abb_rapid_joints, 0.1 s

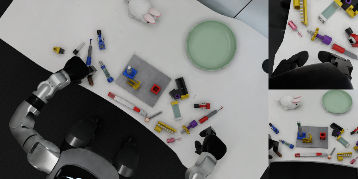R joints -6 -59 8 -1 -18 21 22, 288 -282 69, 1 34 -94, 100 -2 0, 20, tips -10 62 133, -10 90 131, -47 33 64. L joints -4 51 -13 5 39 -13 -18, 270 216 30, -13 -14 -98, 86 -51 -4, 24, tips 5 66 124, 7 97 131, 44 39 55. Camera 242 -26 1392, 6 4 -100, 50 -87 0
T_ROB_R: MoveAbsJ [-5.6,-59.4,8.4,-1.3,-18.2,20.9,22.1], vmax, fine, tool0;
T_ROB_R: g_MoveTo 19.5;
T_ROB_R: Set_thumb [-9.6,61.7,132.8];
T_ROB_R: Set_index [-10.3,89.8,131.1];
T_ROB_R: Set_middle [-46.7,32.7,64.2];
T_ROB_L: MoveAbsJ [-4.4,50.8,-13.3,5.0,38.8,-13.4,-18.0], vmax, fine, tool0;
T_ROB_L: g_MoveTo 24.1;
T_ROB_L: Set_thumb [5.1,65.7,123.8];
T_ROB_L: Set_index [7.3,96.8,130.6];
T_ROB_L: Set_middle [44.0,38.6,54.9];

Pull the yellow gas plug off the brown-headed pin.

T_ROB_R: g_MoveTo 18.4;
T_ROB_R: Set_thumb [-9.7,60.9,133.0];
T_ROB_R: Set_index [-10.4,90.0,131.1];
T_ROB_L: MoveAbsJ [-5.3,50.7,-12.5,4.8,38.4,-13.6,-17.1], vmax, fine, tool0;
T_ROB_L: g_MoveTo 30.4;
T_ROB_L: Set_thumb [4.9,66.5,123.6];
T_ROB_L: Set_index [7.1,95.9,130.3];
